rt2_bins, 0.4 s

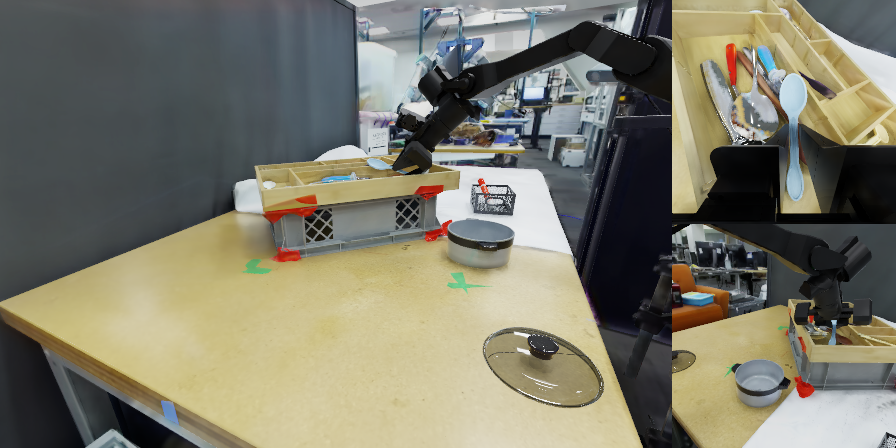R 622 -120 161, 70 16 -70, 43 -87 23, 10. Camera 234 578 298, 61 -72 -34, -77 -63 -3

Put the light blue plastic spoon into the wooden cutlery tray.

0 128 128 127 129 128 129 172
